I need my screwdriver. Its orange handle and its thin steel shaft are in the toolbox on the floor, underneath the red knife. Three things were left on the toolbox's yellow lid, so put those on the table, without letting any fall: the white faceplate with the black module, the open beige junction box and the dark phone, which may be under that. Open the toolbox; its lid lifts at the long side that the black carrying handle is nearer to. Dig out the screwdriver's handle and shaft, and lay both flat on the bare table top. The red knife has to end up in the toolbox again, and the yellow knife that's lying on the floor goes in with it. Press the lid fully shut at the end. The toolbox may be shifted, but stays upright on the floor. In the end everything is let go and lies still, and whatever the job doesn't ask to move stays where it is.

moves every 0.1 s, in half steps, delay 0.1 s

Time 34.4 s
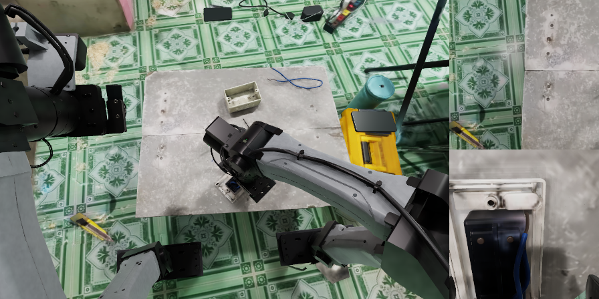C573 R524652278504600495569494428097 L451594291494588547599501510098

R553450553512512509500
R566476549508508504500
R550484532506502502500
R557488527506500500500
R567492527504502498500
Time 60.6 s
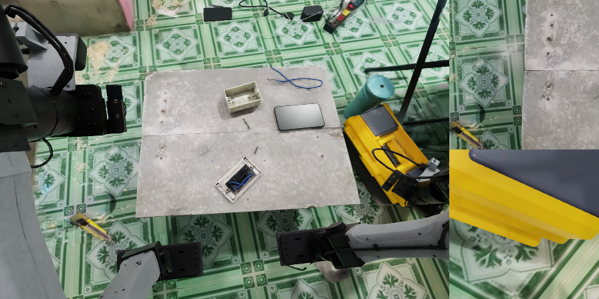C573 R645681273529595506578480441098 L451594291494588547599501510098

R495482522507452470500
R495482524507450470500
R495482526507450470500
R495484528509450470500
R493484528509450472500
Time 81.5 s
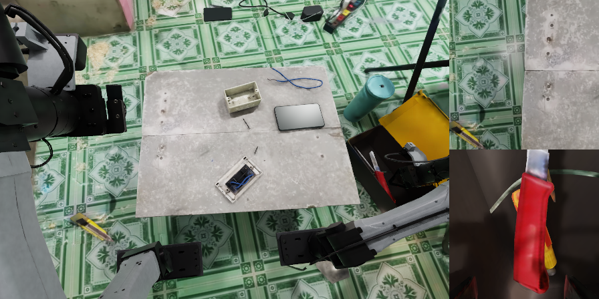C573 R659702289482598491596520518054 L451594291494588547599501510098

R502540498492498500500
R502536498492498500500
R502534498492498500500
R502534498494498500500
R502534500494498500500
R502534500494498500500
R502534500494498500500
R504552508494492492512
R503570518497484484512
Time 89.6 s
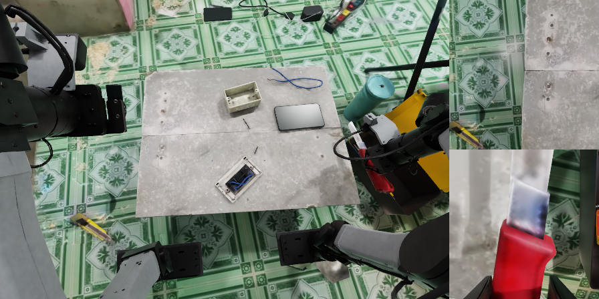C573 R602650291501600499591500541035 L451594291494588547599501510098

R409490478498500502490
R433490481
R449520483500504502490
R459546484
R461558480496502502490
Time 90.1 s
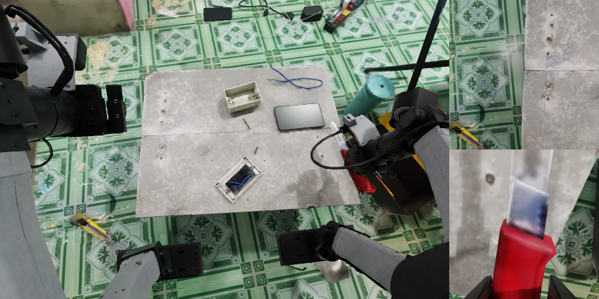C573 R589651289501600500590499544035 L451594291494588547599501510098

R469546482
R481538485
R489532489
R492532490
R493528486494502502490
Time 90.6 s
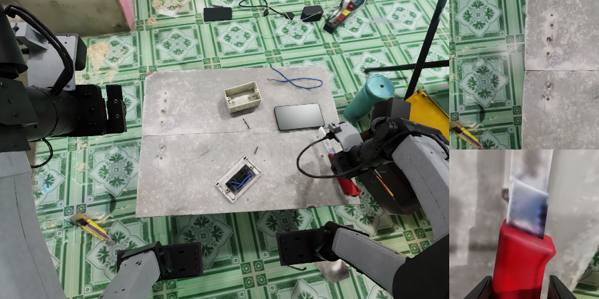C573 R586658289501600502590498543035 L451594291494588547599501510098

R491528484492500504490
R491528486492500504490
R493528486492500502490
R493530486492500502490
R493528484492500502490
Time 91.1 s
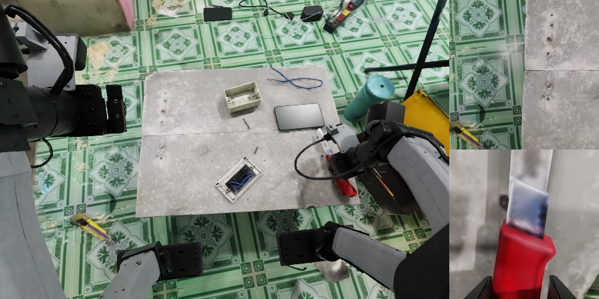C573 R586662289501600502590499543035 L451594291494588547599501510098

R493522484492500502490
R493516484492500502490
R493512486494500502490
R493512486494500502490
R493512486494500502490
R493512488494500502490
R493510488494500502490
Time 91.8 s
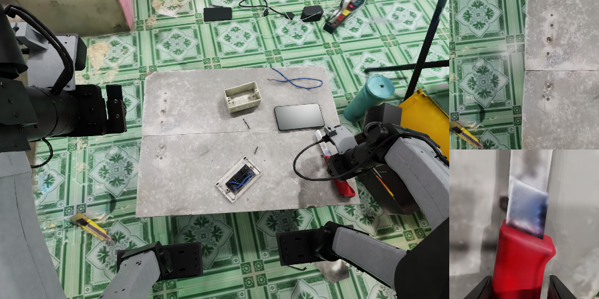C573 R585663288500600501590499543035 L451594291494588547599501510098

R494508490
R494508490
R496508490
R494508490
R496508492
R496508490
R494508490
R496508490
R496508492
R496506492
R496506492
R496506492
R496506492
R496506492
R496506492
R496506494
R498504496
R498502496
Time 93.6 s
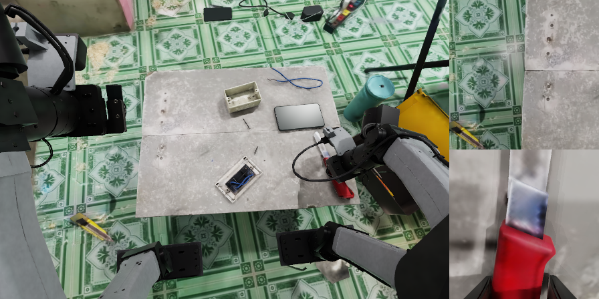C573 R585664288500600500591500542034 L451594291494588547599501510098

R498504496498498500526
R498504496498498500526
R498502496498498500522
hold
hold
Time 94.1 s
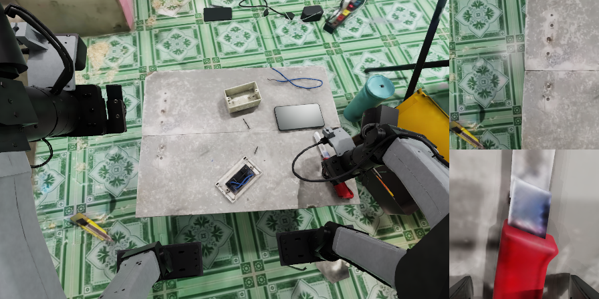C573 R585664287500600499590500543060 L451594291494588547599501510098

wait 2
R500468498
R500436498
R525402511506500500500
R554382533516500497500
R577422530516498497500
R587466524514494499500
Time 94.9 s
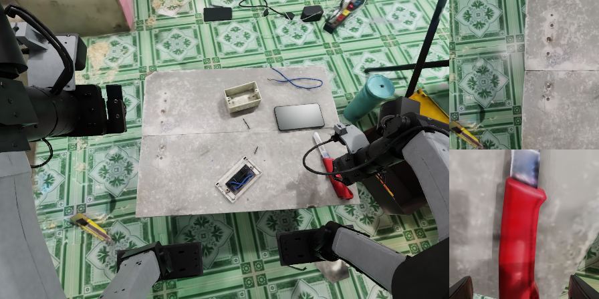C573 R591650285498600496592504540060 L451594291494588547599501510098

R588498512508490500500
R564502511506488500500
R565502515508488498500
R577502516508490498500
R591508516508492498500
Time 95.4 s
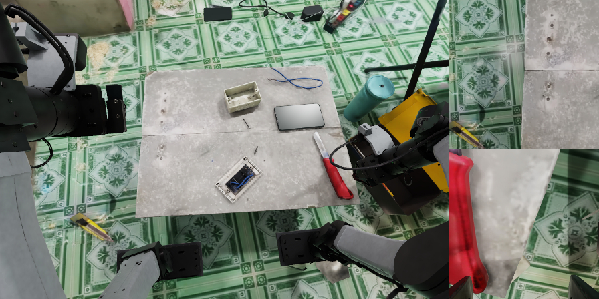C573 R603653285496600495591505541060 L451594291494588547599501510098

R569504513506492498500
R569504513506490498500
R579506514508492498500
R595512513508494498500
R572506512506492498500
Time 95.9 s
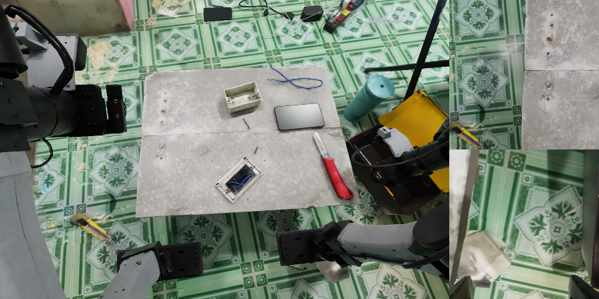C573 R619659285494600495591507541060 L451594291494588547599501510098

R574506512506492498500
R582506512506492496500
R598512511506494496500
R574506508506494496500
R576510508506494496500
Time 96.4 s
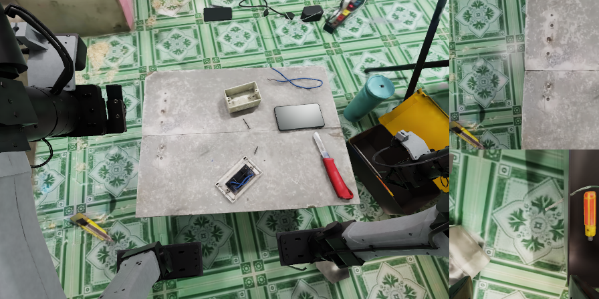C573 R631663285493600495590508542060 L451594291494588547599501510098

R584514508506494496500
R598522507504496498500
R574514504504496498500
R570520505504496496500
R574528506506496496500
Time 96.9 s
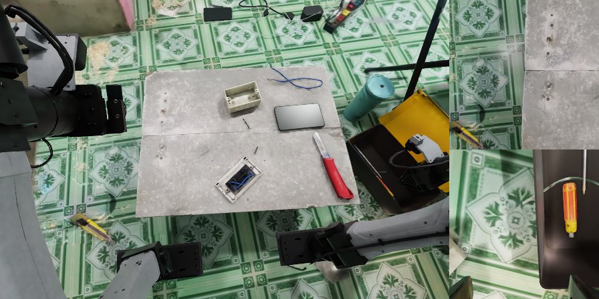C573 R643668285492600496590509543060 L451594291494588547599501510098

R584542502504496498500
R566530499
R560536503504496496500
R562544505504496494500
R566560503
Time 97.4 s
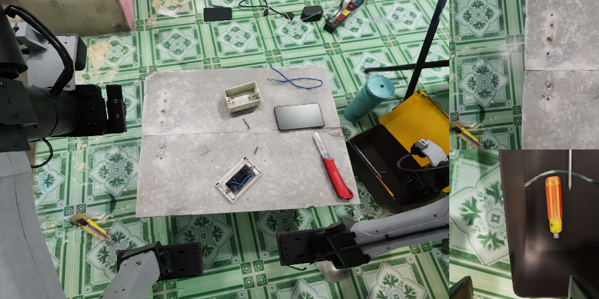C573 R654677286492600496589509544060 L451594291494588547599501510098

R548546496
R542550498
R544556500504498496500
R544572500
R532554496
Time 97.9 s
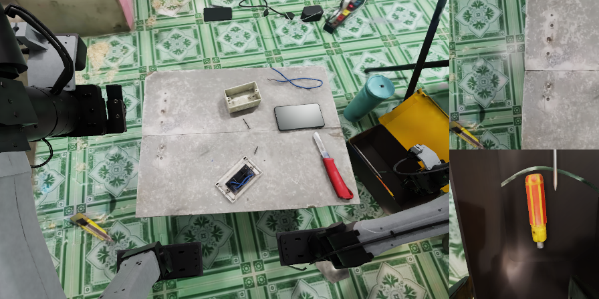C573 R660693285490599496589510545060 L451594291494588547599501510098

R524554497
R526552501504498494500
R524558501
R514556497
R514538497
